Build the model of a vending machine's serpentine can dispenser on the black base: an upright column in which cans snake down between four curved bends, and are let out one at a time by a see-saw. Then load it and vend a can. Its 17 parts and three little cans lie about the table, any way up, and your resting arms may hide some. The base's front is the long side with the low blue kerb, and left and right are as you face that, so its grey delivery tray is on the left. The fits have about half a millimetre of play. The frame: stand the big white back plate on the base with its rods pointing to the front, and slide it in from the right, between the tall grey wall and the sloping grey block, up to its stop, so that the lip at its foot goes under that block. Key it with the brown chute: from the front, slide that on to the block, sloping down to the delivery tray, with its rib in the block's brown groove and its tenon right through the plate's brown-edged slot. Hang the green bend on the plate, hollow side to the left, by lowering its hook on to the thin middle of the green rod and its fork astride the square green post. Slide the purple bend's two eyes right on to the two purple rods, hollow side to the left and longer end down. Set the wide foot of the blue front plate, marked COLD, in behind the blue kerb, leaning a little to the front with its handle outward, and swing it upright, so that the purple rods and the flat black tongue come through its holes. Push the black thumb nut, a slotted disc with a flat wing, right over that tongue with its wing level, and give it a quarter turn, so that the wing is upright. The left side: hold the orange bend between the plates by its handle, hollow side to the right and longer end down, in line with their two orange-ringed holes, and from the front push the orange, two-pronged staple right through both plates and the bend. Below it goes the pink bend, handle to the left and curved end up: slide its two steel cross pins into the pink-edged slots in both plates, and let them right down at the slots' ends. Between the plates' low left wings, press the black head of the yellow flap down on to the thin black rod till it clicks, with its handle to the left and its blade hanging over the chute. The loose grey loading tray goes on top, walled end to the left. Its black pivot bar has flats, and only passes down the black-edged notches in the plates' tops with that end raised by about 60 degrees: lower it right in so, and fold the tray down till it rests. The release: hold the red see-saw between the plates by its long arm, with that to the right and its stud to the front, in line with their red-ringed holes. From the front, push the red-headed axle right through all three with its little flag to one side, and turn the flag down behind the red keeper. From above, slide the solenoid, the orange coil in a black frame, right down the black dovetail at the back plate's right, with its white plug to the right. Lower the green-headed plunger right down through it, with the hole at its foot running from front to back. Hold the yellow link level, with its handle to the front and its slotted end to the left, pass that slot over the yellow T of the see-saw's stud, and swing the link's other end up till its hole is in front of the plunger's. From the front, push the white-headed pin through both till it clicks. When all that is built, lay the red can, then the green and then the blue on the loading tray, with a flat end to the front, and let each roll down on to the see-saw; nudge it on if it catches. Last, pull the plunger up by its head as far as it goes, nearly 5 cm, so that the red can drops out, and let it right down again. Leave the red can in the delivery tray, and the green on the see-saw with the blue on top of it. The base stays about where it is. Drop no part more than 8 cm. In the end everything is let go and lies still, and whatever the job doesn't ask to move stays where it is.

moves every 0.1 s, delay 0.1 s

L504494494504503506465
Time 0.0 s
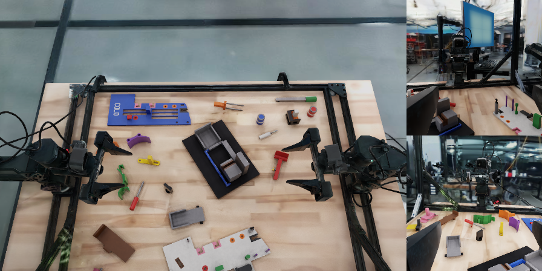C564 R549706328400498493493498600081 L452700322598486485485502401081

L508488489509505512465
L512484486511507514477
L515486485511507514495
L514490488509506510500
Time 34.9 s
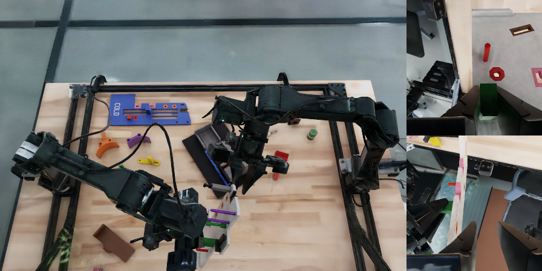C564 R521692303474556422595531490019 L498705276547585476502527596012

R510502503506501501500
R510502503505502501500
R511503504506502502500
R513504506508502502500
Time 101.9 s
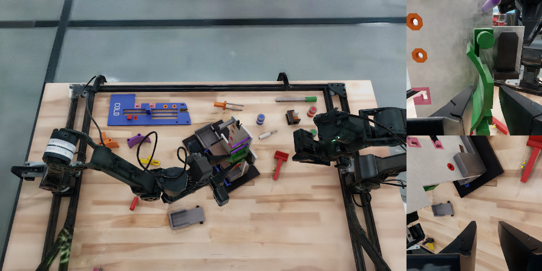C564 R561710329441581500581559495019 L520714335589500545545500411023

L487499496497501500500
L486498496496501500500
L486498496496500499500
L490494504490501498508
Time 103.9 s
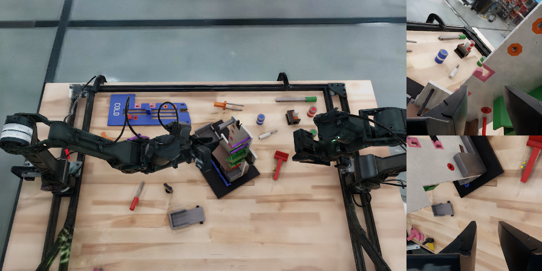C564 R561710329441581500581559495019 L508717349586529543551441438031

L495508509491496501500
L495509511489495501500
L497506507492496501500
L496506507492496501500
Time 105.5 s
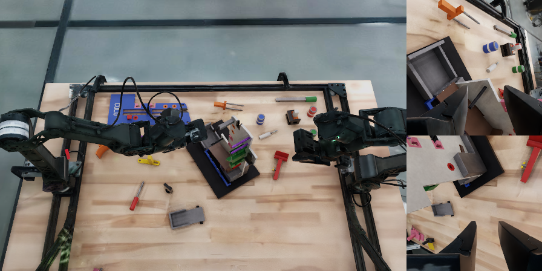C564 R561710329441581500581559495019 L498729362570555545566425489031

L491507507492493501500
L490508508490492501500
L489507508489492501500
L489507507489492501500
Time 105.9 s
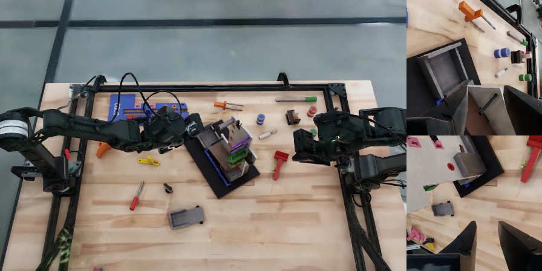C564 R561710329441581500581559495019 L494731364565560545567425503031

L489507507490491501500
L489507506490491501500
L488506506490491501500
L489506506491491501500
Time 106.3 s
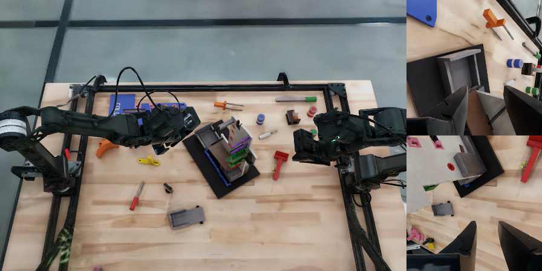C564 R561710329441581500581559495019 L489734367559568544566428522031

L489506506491491501500
L487506506491490501500
L488505505491491501500
L488505505491490501500
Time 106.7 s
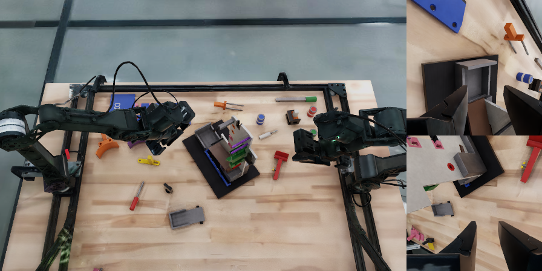C564 R561710329441581500581559495019 L484737369552574543563433540031

L487505504491490501500
L487505504491490501500
L487504504491490501500
L487504503491489501500
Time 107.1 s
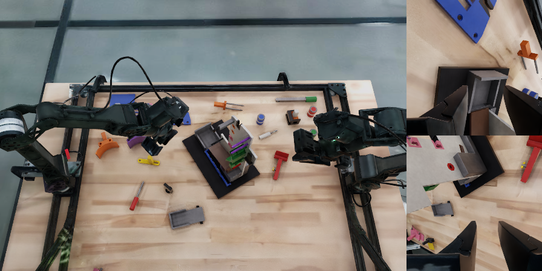C564 R561710329441581500581559495019 L479738371545580540557440556031

L488503503492490501500
L487504502492490501500
L486504502492489501500
L487503502493490501500
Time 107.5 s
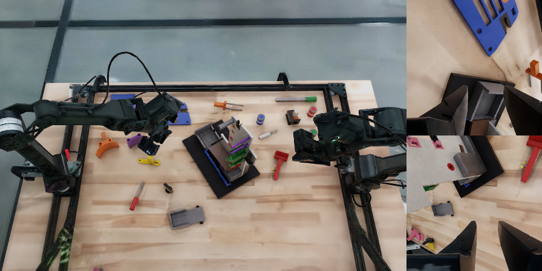C564 R561710329441581500581559495019 L474740372538585537548448570031

L487503502492489501500
L487503501492489501500
L488502501493490501500
L487502501493489501500
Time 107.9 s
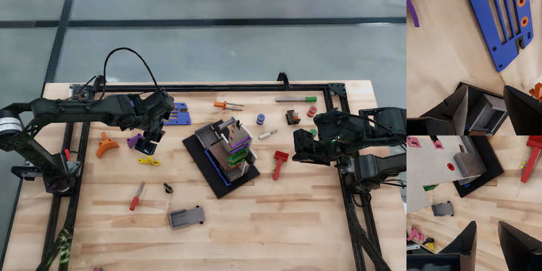C564 R561710329441581500581559495019 L468741372531589533536456582031

L486502501492488502500
L487502500493489502500
L487501500493489501500
L486501499493488501500
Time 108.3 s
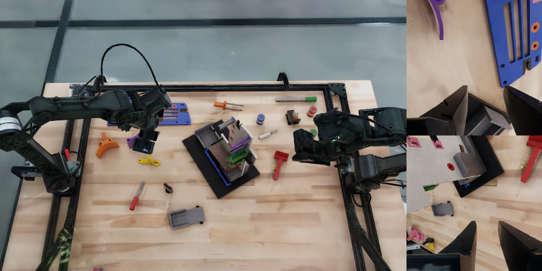C564 R561710329441581500581559495019 L463742372524593529524465591031

L488501500494489501500
L487501500494489502500
L486500499493488502500
L487500498494489502500
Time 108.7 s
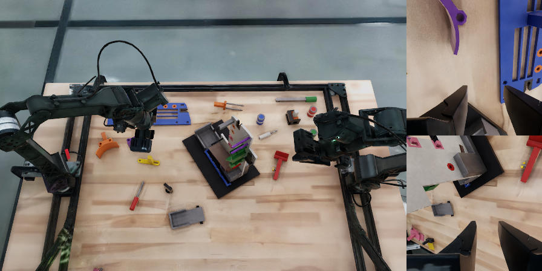C564 R561710329441581500581559495019 L457742372518595524509474596031

L488500498494489502500
L486500497493488502500
L487500498494489502500
L488500497494488502500
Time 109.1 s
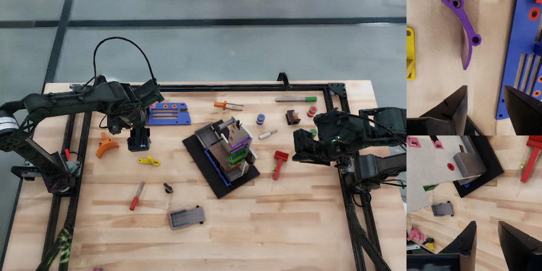C564 R561710329441581500581559495019 L452742371511598518493482598031

L487499497494488502500
L488499497495489502500
L489499497495489502500
L490498498496490502500
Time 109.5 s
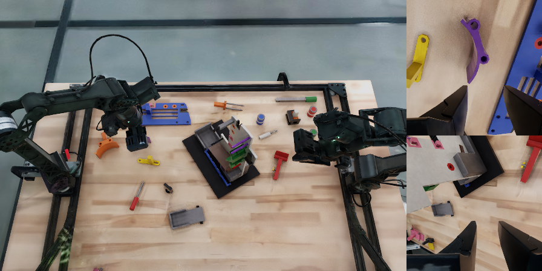C564 R561710329441581500581559495019 L447742370506599512478489597031

L490498497496491502500
L492499498496492502500
L493499498497493501500
L493499498497493501500
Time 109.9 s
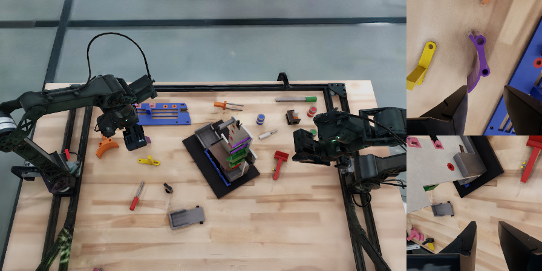C564 R561710329441581500581559495019 L443741369502600508466493594031

L493499497497493502500
L494499498497494502500
L495499498498495501500
L495500498498495501500
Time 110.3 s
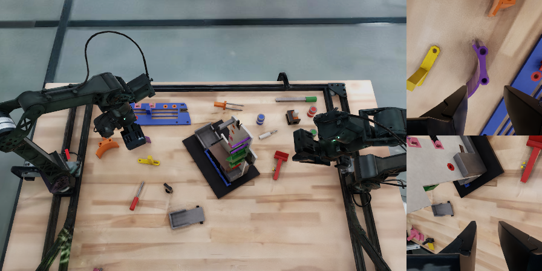C564 R561710329441581500581559495019 L441741368499600504458496591031

L496500499498496501500
L498502499
L499504500
L498506499499499501500
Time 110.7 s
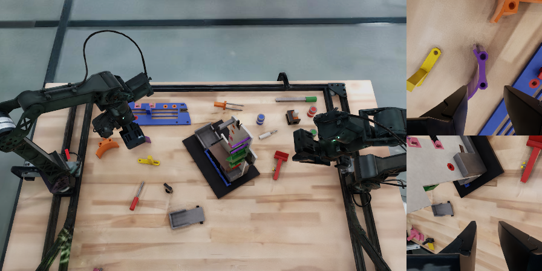C564 R561710329441581500581559495019 L439741368498600502454497589031

L498505499
L498505499499498501500
L498505499
L498506499499498501500
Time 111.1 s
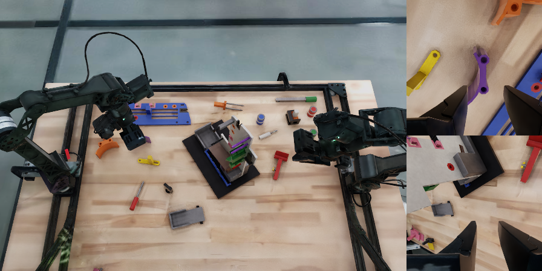C564 R561710329441581500581559495019 L439743367498600502453497588031

L498505499
L499503499
hold
hold
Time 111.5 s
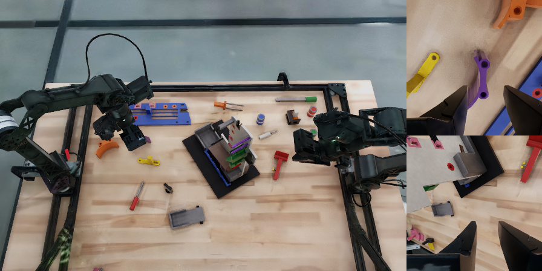C564 R561710329441581500581559495019 L438744367497600501451498587031

hold
L500506501
L501510500
L500512500
L501510501
L500509500
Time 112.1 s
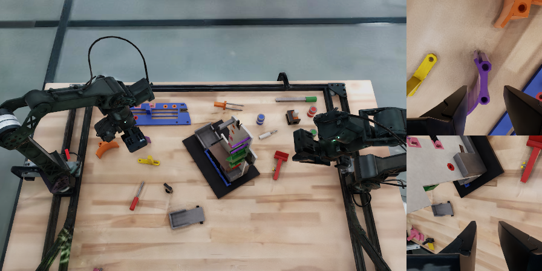C564 R561710329441581500581559495019 L439747367497600501451498587031

L500508500
L500508500
L501507500500501499500
L501506500
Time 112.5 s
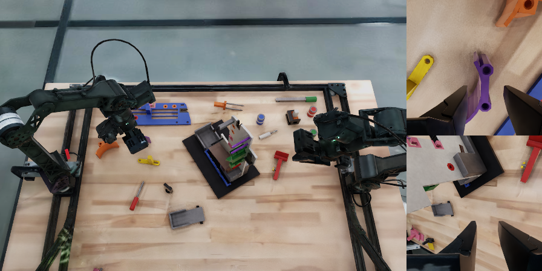C564 R561710329441581500581559495019 L439751367497600501451498587031

L500506500
L500505500
L500505500
L500505500
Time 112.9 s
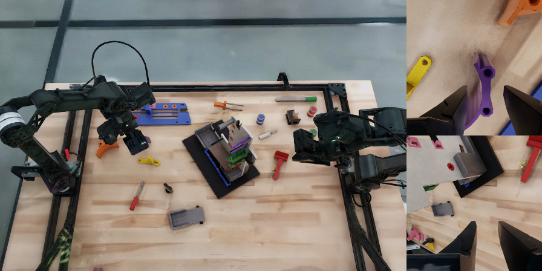C564 R561710329441581500581559495019 L439753368498600501452498588031

L500505500
L500504500
L500505500
L500506500
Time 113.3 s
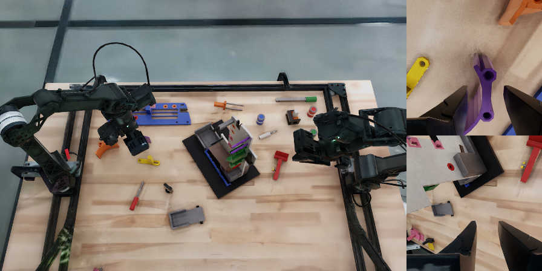C564 R561710329441581500581559495019 L439754368498600501452498587031

L501505500
L500505500
L500504500
L500502500500501500469
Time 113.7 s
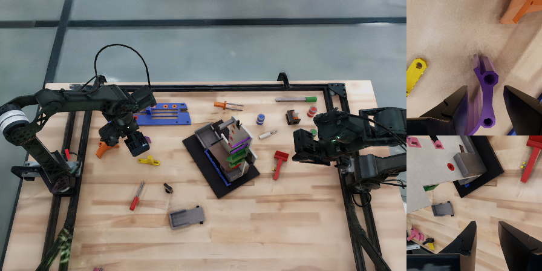C564 R561710329441581500581559495019 L439756368498600501452498587031

L500500500500501500469
L500500500500500500481
L500500500500500500493
L500500500500500500493
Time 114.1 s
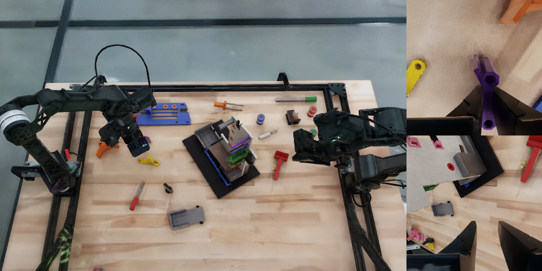C564 R561710329441581500581559495019 L439757368498600501452498588008

L500500500500500500493
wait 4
L500492500
L500483500
L505474501503502498493
L509470501504505496493
L518472502507509492493
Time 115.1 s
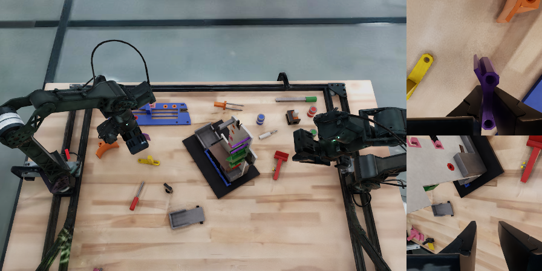C564 R561710329441581500581559495019 L440749368500600502454498589008

L523476503510512490493
L524482504511514491493
L523484504511515493494
L519489503510514495493
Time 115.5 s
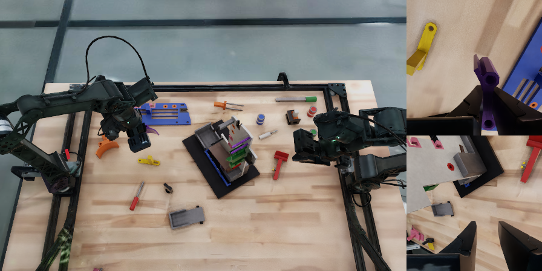C564 R561710329441581500581559495019 L449741369512598514469490594008

L516491503509513496493
L512494502507511498493
L512495503508511498494
L514494503508512498493
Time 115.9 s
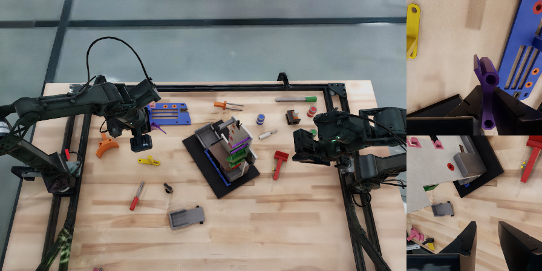C564 R561710329441581500581559495019 L455738371520595522485481597008

L512495502507510498494
L512494502508511499494
L513495502509511499494
L512494502508510498494
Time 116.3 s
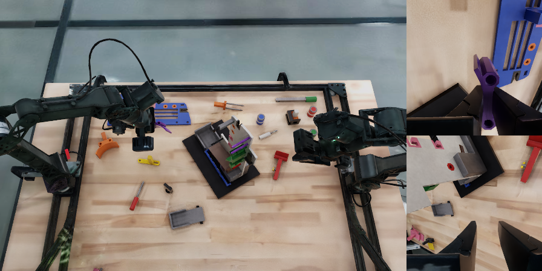C564 R561710329441581500581559495019 L461736372526592529499470596008

L512494502508510498494
L513494502509511499494
L512494501508510500494
L512493501508510499494
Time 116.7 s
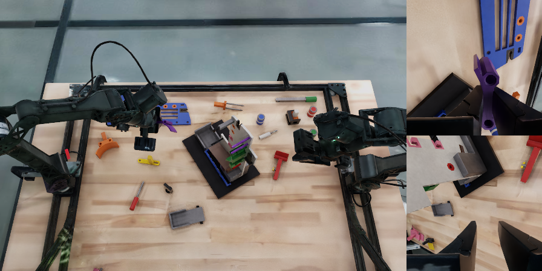C564 R561710329441581500581559495019 L466734373533588535513459590008

L513493501509510499494
L512493502509510499494
L514491501511511499494
L516489501513513499494
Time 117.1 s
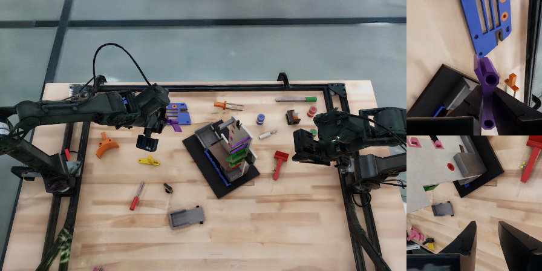C564 R561710329441581500581559495019 L471731373539583540525449582008

L518487499514514499494
L518486499514514499494
L518485499515513499494
L518485498516513499494
